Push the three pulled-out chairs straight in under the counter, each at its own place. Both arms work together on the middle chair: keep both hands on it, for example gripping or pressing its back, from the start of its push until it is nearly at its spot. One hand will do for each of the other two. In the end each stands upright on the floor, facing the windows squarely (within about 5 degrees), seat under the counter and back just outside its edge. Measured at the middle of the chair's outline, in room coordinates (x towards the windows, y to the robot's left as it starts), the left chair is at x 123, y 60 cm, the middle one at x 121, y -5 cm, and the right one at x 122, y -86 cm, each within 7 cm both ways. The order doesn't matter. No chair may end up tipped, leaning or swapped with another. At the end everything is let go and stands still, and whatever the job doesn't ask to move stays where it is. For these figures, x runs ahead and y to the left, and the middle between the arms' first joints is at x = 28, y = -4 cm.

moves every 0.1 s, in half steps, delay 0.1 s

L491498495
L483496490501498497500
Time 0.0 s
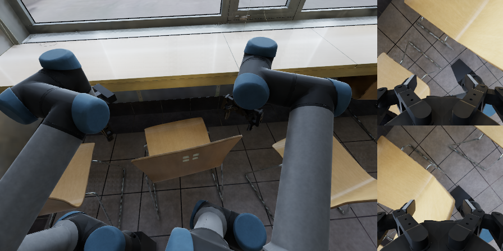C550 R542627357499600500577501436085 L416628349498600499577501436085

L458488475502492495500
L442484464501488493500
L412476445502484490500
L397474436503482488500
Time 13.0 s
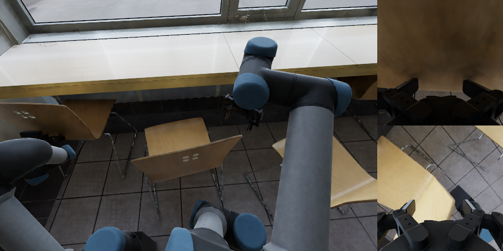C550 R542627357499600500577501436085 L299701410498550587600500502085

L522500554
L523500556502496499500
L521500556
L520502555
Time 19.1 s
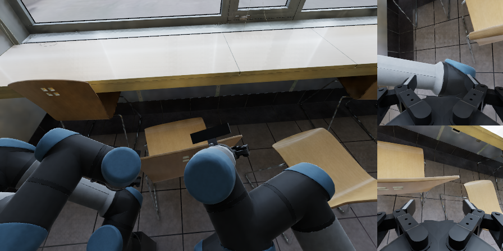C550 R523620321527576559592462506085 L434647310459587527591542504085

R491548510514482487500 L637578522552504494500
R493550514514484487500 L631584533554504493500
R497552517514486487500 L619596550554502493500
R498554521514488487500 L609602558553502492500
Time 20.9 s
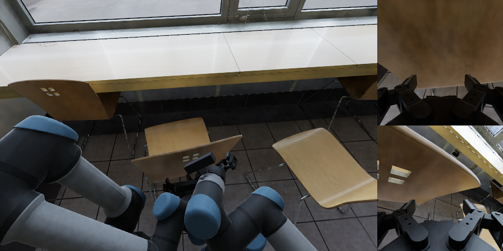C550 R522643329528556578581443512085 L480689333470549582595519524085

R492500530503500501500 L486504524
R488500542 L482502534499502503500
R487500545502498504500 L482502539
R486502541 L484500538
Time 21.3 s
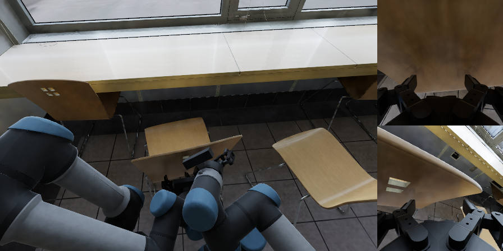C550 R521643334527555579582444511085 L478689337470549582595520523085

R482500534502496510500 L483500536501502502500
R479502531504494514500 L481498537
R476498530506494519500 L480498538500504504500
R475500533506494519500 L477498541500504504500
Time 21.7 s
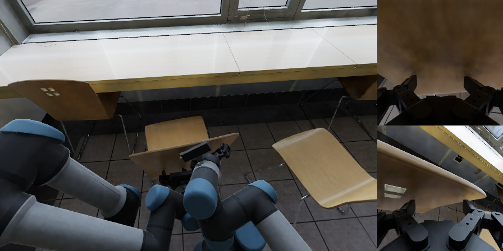C550 R517643340521555580585449513085 L475690344470548582595522522085

R473500534507496515500 L475498542499504507500
R476502535506496513500 L475498542501504506500
R476502535504500509500 L477498541500502509500
R476502535501500508500 L477498541499502512500
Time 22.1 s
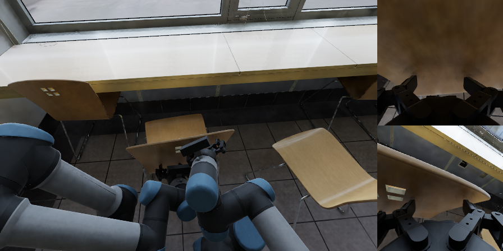C550 R513643346514554583589457513085 L471690351470548583595526520085

R474502536501502506500 L478498543498500514500
R477498537 L478498543498502516500
R477498537502504504500 L478498545499502513500
R477496537 L480498544500502511500
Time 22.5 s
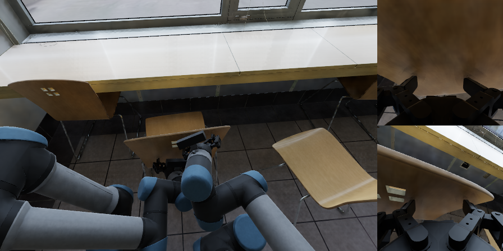C550 R509644352513554583591460512085 L467689358467546582592534519085

R478496538501504502500 L480498544501502506500
R480496538 L480500544501502506500
R481496537501504502500 L482500543501502506500
R481496537 L484500542501502506500
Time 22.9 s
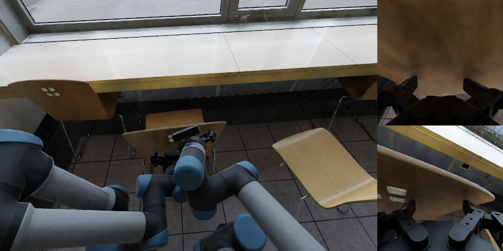C550 R505644359514554583591460510085 L463689366466545583591538517085

R482496534503504501500 L486498537
R484496533502504499500 L485498535499504503500
R487496530 L489498534
R487494530 L489500534
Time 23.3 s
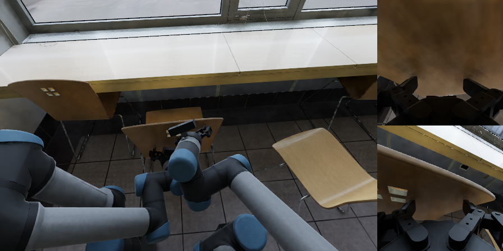C550 R502644365516553583592460507085 L461689373466544583590540516085

R488494527501502502500 L490500531500502500500
R489496529 L490500531
R491496528500504500500 L492498530
R489496529 L492500532501502502500
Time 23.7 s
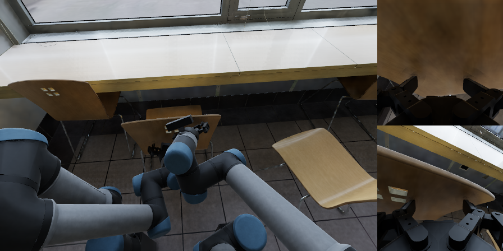C550 R500644370517553583592461506085 L459689378467544583591540515085

R491496528 L492498532
R490496531 L492498532500504500500
R491496533501502502500 L493498534
R491496535 L494498536
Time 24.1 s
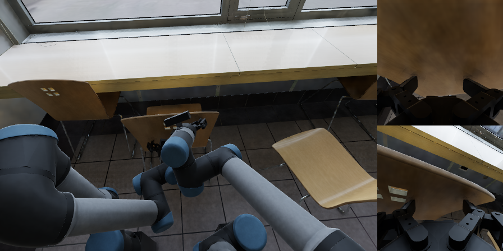C550 R499644374518553583592460505085 L457689384468544584591540513085

R492496536 L495500537
R492496536500502500500 L495498537500502500500
R494496531 L497500532
R495496524 L498498525
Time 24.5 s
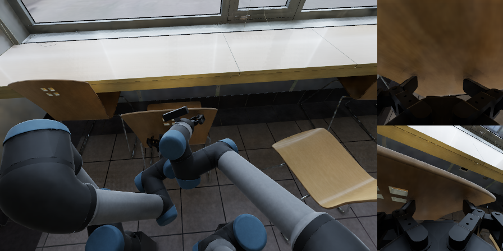C550 R497644380519554582592461504085 L456689390469544584591540512085

R499496513 L501500513
R499496507 L502498505
R502496504
R500496504
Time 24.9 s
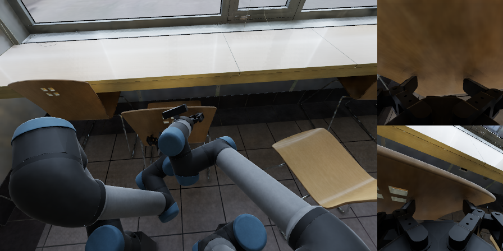C550 R497643382519554582592461504085 L456689392469544584591540512085

R499496503
R499496503
R501496502
R501496502
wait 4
R499498507 L501500508
R499498513 L500500515
R499498527 L501500526
R499500533 L499500533
R499502542500502500500 L499500542
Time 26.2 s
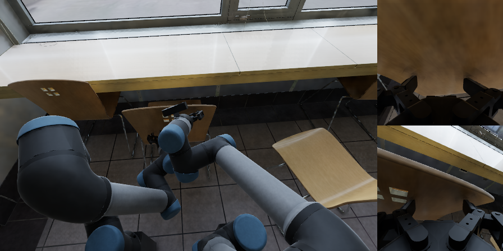C550 R497643385519553582592461504085 L456689395469544584591540512085

R501502546 L499500547
R500502548 L500500548502502499500
R500502548 L499502547
R500502548 L499502547
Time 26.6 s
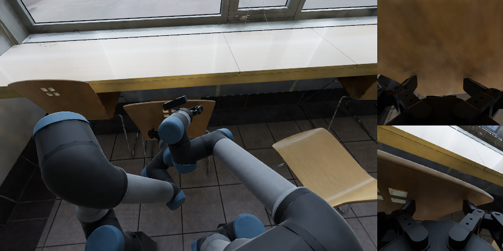C550 R497642393520553582592461503085 L456689403470544585591540512085

R500502548 L501502546
R502502548 L502500548
R502504548 L502502548
R502504548 L500502548
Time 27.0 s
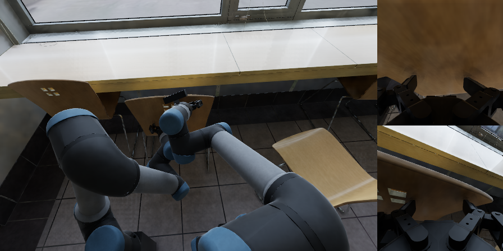C550 R497642402520553582592461503085 L456689412470544585591540512085

R502504548 L501502546
R502502548 L501502546
R502504549 L501502546
R501504550 L500502548499498498500
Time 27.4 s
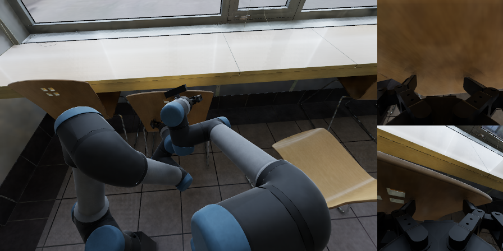C550 R497642410520553582592461503085 L456689420470544585591540511085

R502504549 L502500548
R502504548 L502500548
R502504548 L501502546
R502506548 L499502547
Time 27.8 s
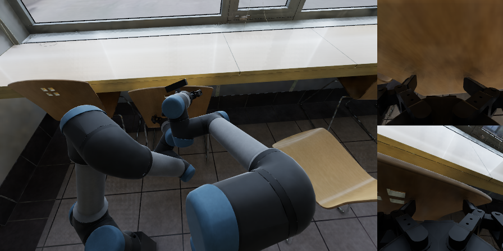C550 R497642419520553582592461503085 L456689428470544585591539512085

R502506549 L501502546
R502506549 L502500548
R501504550 L502502548
R500504548500498500500 L500502548
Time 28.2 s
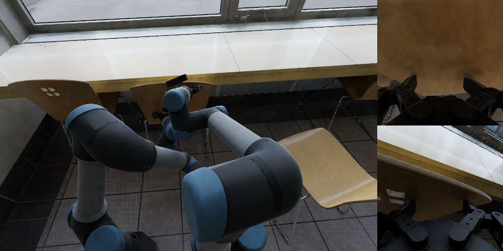C550 R498642428520553582592461503085 L456689437470544585591539512085

R500506548 L499504547
R502506548 L499502547
R500506548 L499502547
R502506548 L499502547
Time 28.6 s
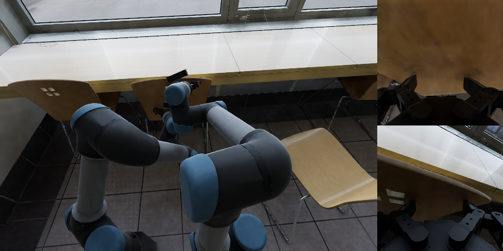C550 R498642436519553583592461503085 L456689445470544585591539512085

R499508547 L501504546
R501508537 L500504535
R499508527 L499502527
R501508513 L499502512
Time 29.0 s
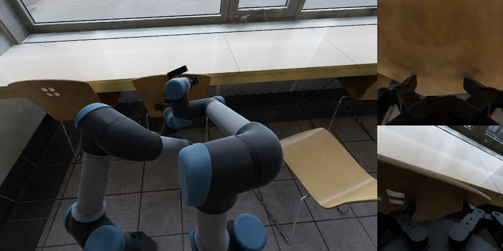C550 R498641443519552583592461503085 L457689453470544585591539512085

R501508506 L499502507
R500508500
R500508500
R500508500
R500506500
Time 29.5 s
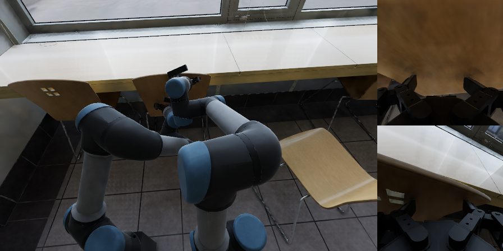C550 R498642445519553583592461503085 L457689454470544585591539512085

R500506500
R500504500
hold
hold
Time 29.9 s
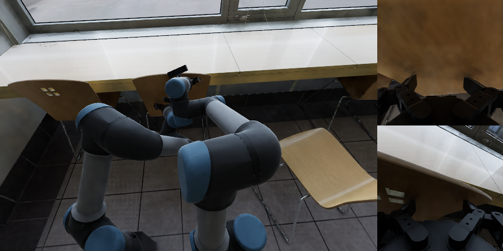C550 R498642445519553583592461504085 L456689454470544585591539512085

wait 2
R507504492498498501500 L498502496
R516508486495498502500 L496500495
R540514467489496505500 L491498489
R556516453485496505500 L487494486
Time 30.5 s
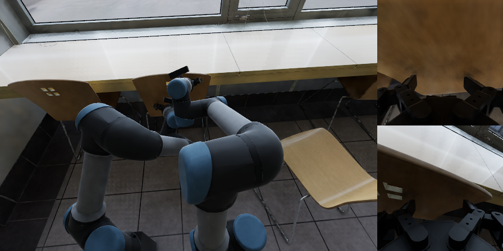C550 R500644443518555581592462505085 L456689453470544584591539512085

R581526427482492508500 L481490478499500498500
R593532415478492510500 L477488473497502497500
R608538399475492513500 L473486468496502495500
R610538398475494513500 L472486467496502495500
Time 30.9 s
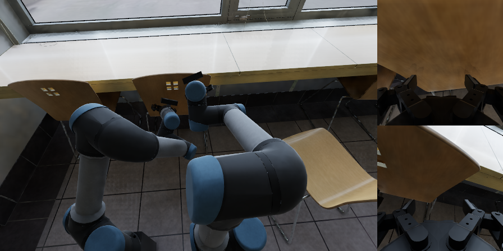C550 R514650430512566574594468514085 L453688450471546584592538511085

R610540394477494512500 L472486467
R610542394478494514500 L474486466497502497500
R609544392480496513500 L474486466497504497500
R608546393481498515500 L474486466497504497500
